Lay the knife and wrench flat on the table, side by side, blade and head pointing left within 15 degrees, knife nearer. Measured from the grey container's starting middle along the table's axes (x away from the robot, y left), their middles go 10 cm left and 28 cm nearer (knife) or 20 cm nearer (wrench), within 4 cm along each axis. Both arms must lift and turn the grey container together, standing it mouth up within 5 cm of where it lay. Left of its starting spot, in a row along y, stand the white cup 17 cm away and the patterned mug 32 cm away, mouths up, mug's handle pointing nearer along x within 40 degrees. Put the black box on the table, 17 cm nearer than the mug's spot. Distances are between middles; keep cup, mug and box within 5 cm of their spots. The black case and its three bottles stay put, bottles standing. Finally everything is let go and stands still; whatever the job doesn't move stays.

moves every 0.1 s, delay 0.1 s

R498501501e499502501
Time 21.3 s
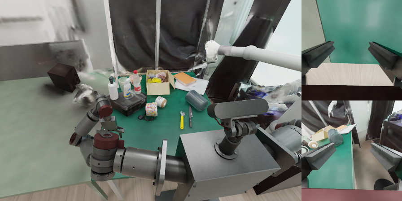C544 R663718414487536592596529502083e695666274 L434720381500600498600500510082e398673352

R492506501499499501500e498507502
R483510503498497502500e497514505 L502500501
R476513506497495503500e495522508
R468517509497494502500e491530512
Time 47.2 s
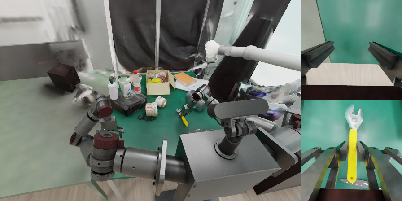C544 R564745449490594531595499533021e624681388 L434720381500600498600500510082e398673352

R511501506499478499490e526503516
R514502504499477499490e528502516
R515502501499475499490e531502516
R517502498500474499490e533502515
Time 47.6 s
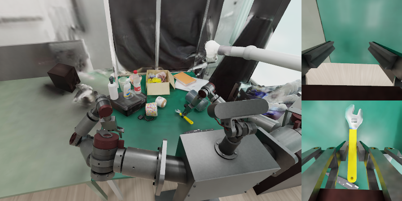C544 R568745450481595525577498564021e635682395 L434720381500600498600500510082e398673352

R519502496500473500490e534502513
R521502493499473500490e535501512
R522503490499474500490e534499511
R521502488500476501490e533499508
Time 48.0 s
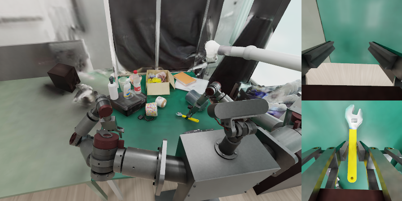C544 R575746447473595515543498590021e648682400 L434720381500600498600500510082e398673352

R522502486499477501490e532499506
R521502485499479501490e529498505
R519501485499482502490e527498504
R518501485499484502490e524498502
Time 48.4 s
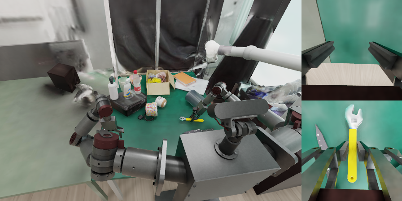C544 R582746440468595504510499600021e660682402 L434720381500600498600500510082e398673352

R515501488499487501490e518499501
R511500491499491501490e513499501
R506500495499495501490e508499500
R503500498e504500500
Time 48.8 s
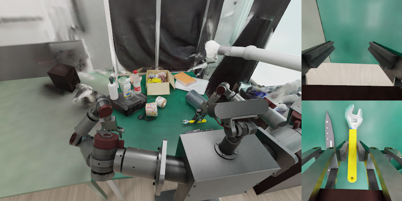C544 R587746436466594498492499600021e667681403 L434720381500600498600500510082e398673352

hold
hold
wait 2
R500506499
R500512499
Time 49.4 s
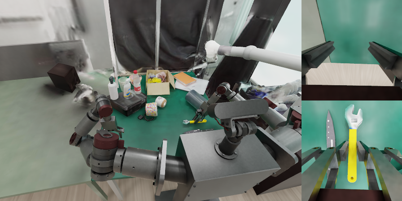C544 R588747435466594497491500600021e668681403 L434720381500600498600500510082e398673352

R500510500
R501509500e495511492
R500509500e494513491
R499511497
